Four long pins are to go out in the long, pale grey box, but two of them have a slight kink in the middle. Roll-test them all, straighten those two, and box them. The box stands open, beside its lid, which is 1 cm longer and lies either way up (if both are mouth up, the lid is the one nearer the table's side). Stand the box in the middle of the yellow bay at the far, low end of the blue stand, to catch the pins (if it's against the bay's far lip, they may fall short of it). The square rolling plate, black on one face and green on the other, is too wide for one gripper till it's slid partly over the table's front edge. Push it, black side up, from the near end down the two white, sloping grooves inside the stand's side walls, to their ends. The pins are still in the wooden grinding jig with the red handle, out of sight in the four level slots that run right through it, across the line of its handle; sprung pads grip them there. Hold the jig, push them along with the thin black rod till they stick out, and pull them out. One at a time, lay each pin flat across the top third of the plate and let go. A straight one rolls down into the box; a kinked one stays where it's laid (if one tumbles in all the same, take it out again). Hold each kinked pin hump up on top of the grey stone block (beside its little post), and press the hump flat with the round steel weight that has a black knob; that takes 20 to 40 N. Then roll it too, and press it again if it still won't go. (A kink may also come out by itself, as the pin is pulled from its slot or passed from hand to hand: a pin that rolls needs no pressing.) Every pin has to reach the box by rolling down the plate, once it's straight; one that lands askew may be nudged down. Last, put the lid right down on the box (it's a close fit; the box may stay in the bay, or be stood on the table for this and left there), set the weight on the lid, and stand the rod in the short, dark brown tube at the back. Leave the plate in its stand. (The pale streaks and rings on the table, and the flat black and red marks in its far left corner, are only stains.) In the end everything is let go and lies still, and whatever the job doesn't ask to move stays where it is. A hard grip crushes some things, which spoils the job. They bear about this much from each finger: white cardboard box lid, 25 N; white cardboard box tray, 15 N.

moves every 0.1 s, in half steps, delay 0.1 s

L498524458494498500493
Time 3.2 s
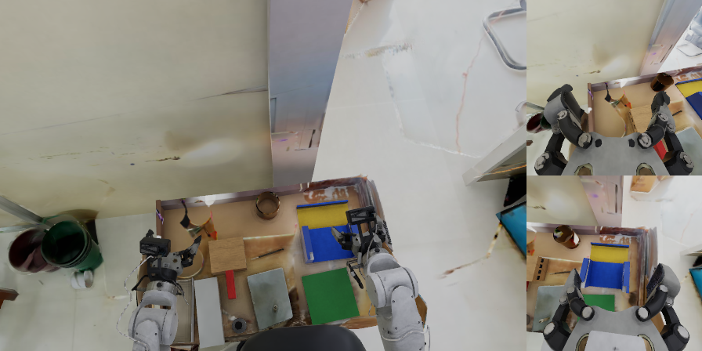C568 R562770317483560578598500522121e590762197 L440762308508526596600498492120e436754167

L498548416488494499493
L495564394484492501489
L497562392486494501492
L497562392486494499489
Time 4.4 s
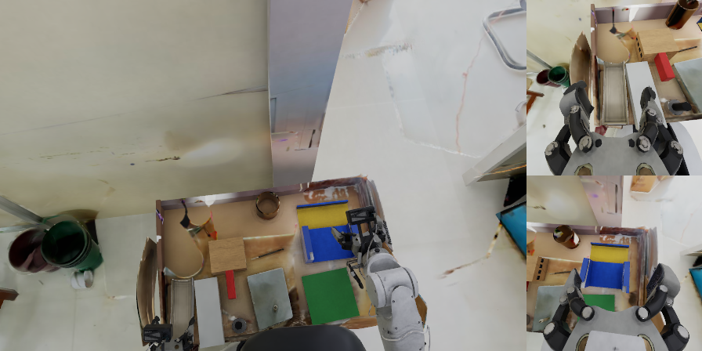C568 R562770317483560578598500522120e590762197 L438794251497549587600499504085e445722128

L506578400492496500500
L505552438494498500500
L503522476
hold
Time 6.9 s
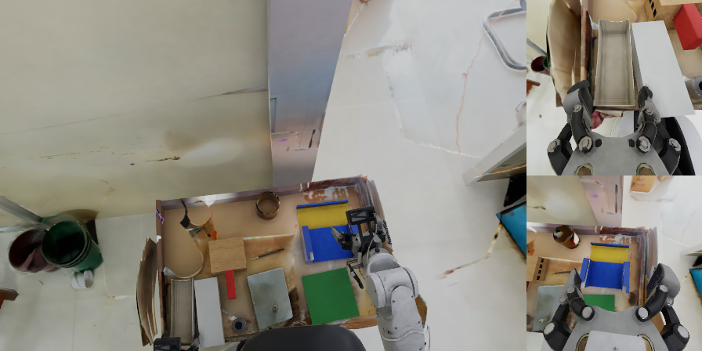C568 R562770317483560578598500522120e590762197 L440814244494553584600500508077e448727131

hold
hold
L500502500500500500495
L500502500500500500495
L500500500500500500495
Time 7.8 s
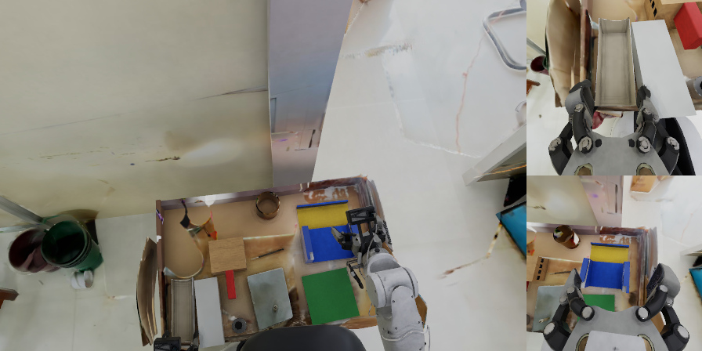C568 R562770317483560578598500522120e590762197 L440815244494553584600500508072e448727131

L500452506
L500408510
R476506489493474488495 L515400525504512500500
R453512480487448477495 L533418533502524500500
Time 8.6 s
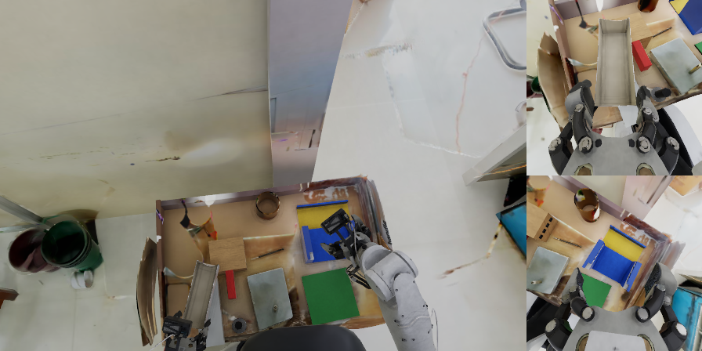C568 R550774311465575556575487564113e600758209 L454795256520554582597499476072e437727133

R449510482485440473495e554450597 L589486576504556500500
R455512482485440469495 L587486576504556502500
R451510484487440471495 L587484578504558500500
R447508482487440473495e521422613 L585484578504558500500
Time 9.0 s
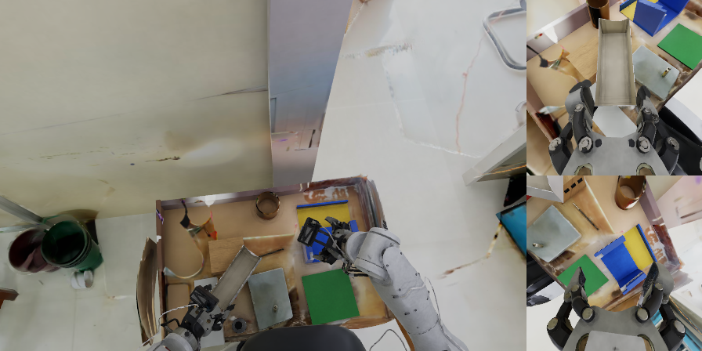C568 R538777305461587530536485592106e606749228 L473793270552553567579499439072e425741152

R453510484487440469495e521400621 L582486580504556502500
R459510486487440467495 L584486580504556500500
R455508486487440469495 L584486580504556500500
R451508486487440471495 L584486580504556502500e494502688
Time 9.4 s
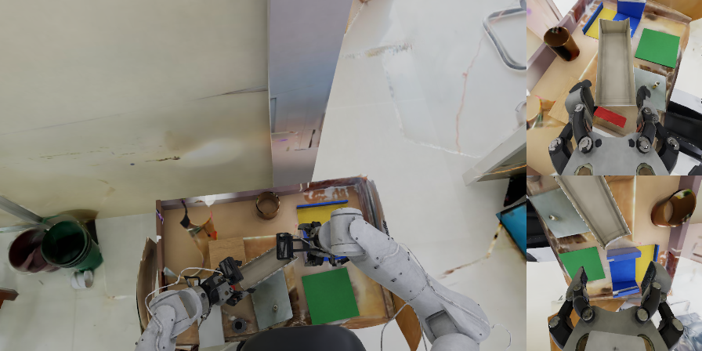C568 R527780299471596503490494599100e607733249 L491791284575553540547499412072e420751181

R474502497495466482495 L550488552504532500500e489490618
R496498508502492492495e489470522 L509494524504508502500
R504500504 L498506500
R504500502
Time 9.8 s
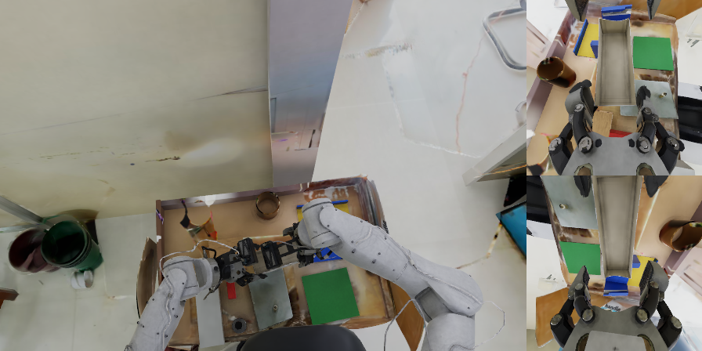C568 R522781298482598494470500595094e600723261 L500789292581552526530501405072e419752201

hold
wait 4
R488526499500498502500
R476552499502496506500
R478556491
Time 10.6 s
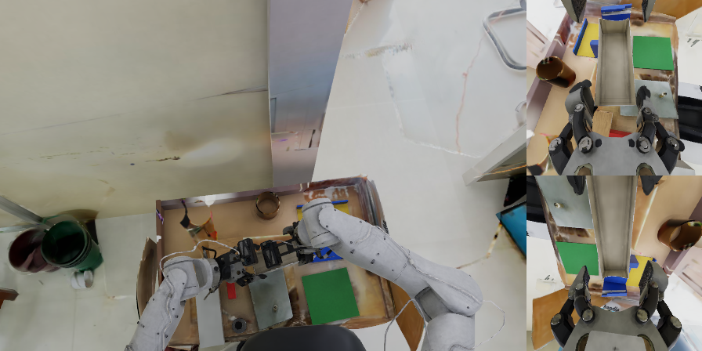C568 R521784299481598496469498595093e600723261 L500790292581552526530501405072e419752201

R484544489e494492508
R490522496e497482512
R502506502
R500500502500500500495
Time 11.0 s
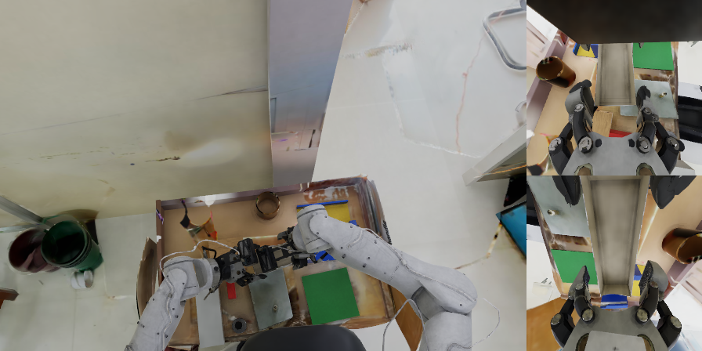C568 R518791298479598495469498595093e599724261 L500790292581552526530501405072e419752201

R500500500500500500495
R500500500500500500495
R500500500500500500495
R500500500500500500495
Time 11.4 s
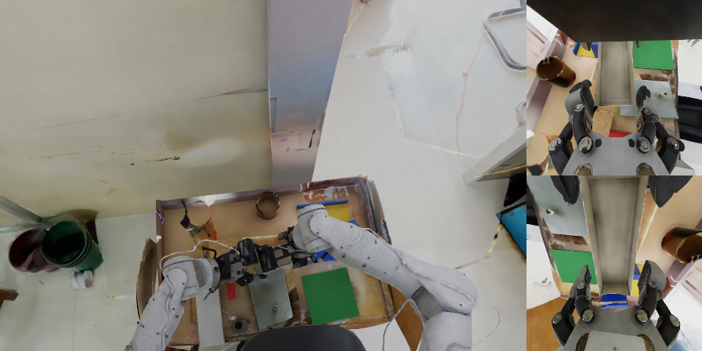C568 R518791298479598495469498595087e599724261 L500790292581552526530501405072e419752201

R500500500500500500495
R500500500500500500495
R500500500500500500495
R500500500500500500495
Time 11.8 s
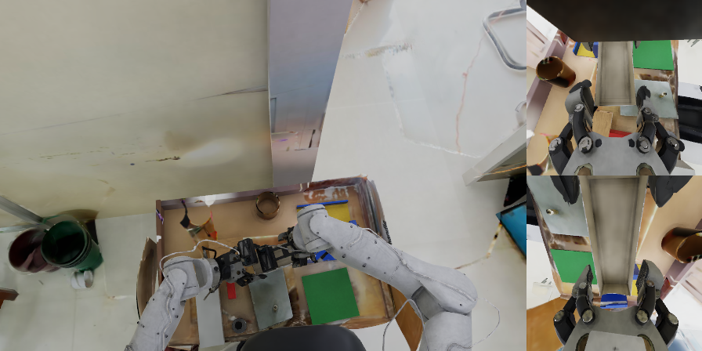C568 R518791298479598495469498595080e599724261 L500790292581552526530501405072e419752201

R500500500500500500495
R500500500500500500495
R500500500500500500495
R498500500500500500495
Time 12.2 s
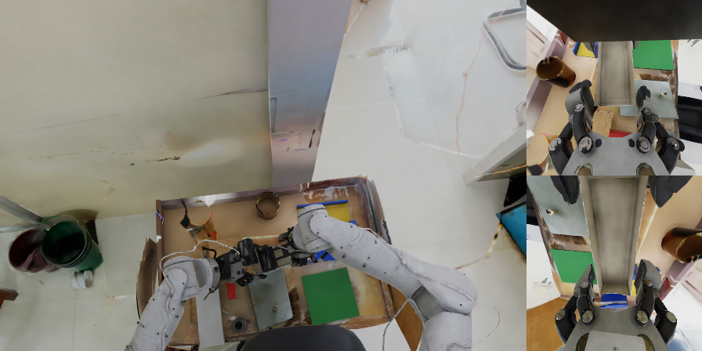C568 R518791298479598495469498595074e599724261 L500790292581552526530501405072e419752201

R500500500500500500495
R500500500500500500495
R498500500500500500495
R498500498500500500495
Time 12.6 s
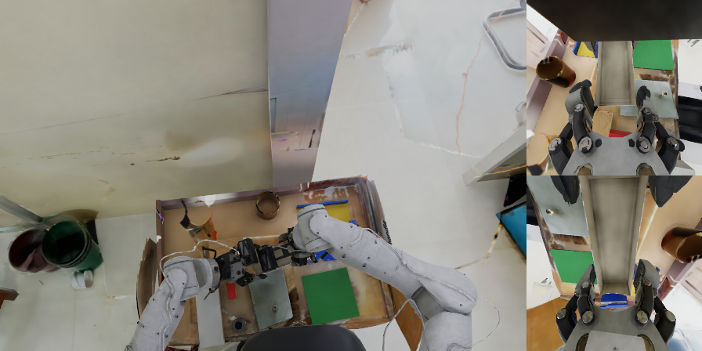C568 R518791298479598495469498595071e599724261 L500790292581552526530501405072e419752201

R500500500500500500508
hold
hold
hold
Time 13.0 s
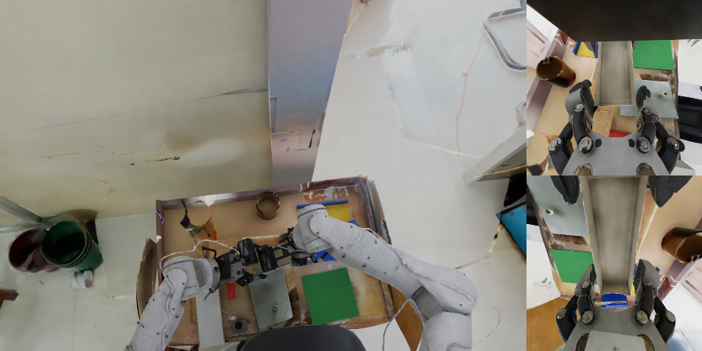C568 R518791298479598495469498595071e599724261 L500790292581552526530501405072e419752201

L500500500500500500518
L500500500500500500518
L500500500500500500512
hold
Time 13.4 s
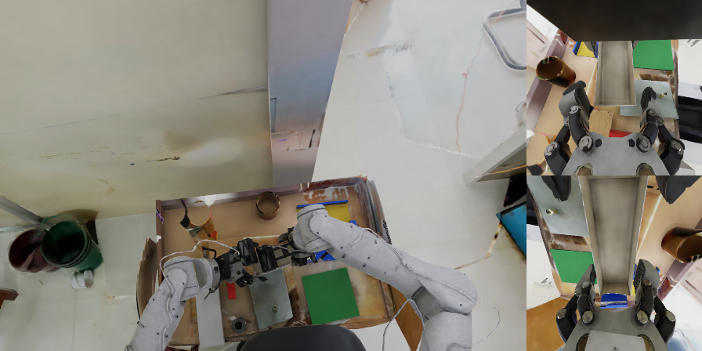C568 R518791298479598495469498595071e599724261 L500790292581552526530501405088e419752201

hold
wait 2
L460480488496500508495
L423460479493500518495
R531500529498504500500 L414468488490498542495e419442524
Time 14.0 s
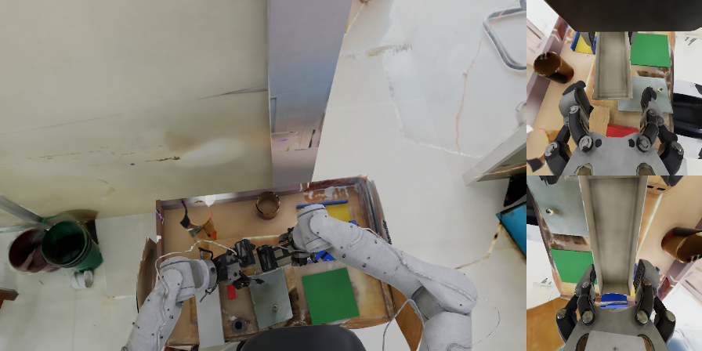C568 R518791298479598495469498595071e599723261 L495788290579556524530499405087e416750202

R563500561498510498500e524458509 L426488495483498559495e435440559
R582498582500516498500e526450511 L438492499483502565495
R584496584502514496500 L444492505483502565495
R582498582500514496500 L448492506481500565495
